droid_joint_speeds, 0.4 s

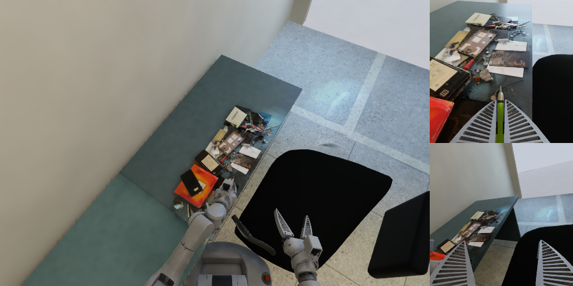R joints -123 15 14 -167 20 -30 11, 344 -274 229, 92 -1 -38, -12 -95 -27, 119. L joints 48 6 32 -111 -28 60 30, 550 -48 28, 69 -24 -68, -33 -95 1, 10. Camera 73 11 1279, 50 2 -87, 1 -100 -1

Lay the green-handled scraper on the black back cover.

[0.00, 0.00, 0.00, 0.00, 0.00, 0.00, 0.00, 0.01, -0.01, 0.02, 0.02, 0.01, -0.04, -0.02, 0.03, 0.97]
